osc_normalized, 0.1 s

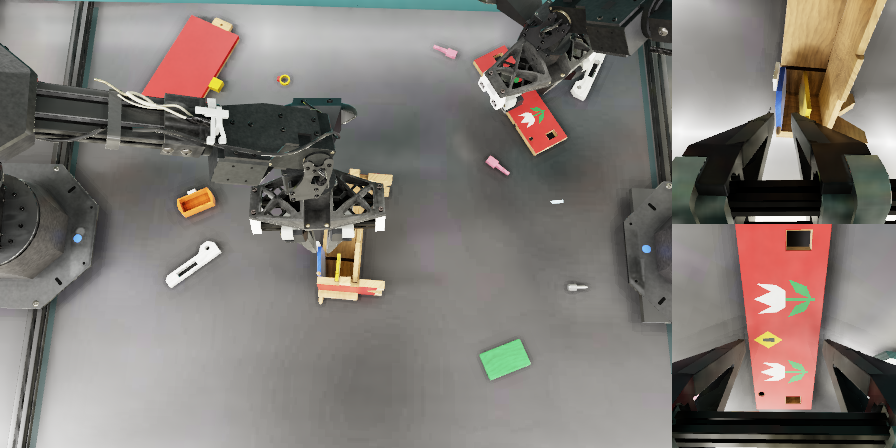R 231 -234 25, 0 -1 -100, 50 -87 1, 60. L -11 48 89, -25 -1 -97, 6 -100 0, 12. Camera -173 14 812, 25 2 -97, 3 -100 -1

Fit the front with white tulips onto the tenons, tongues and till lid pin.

[-0.004, 0.001, -0.010, 0.000, 0.000, 0.000, -0.99, 0.000, 0.000, 0.000, 0.000, 0.000, 0.000, 0.57]
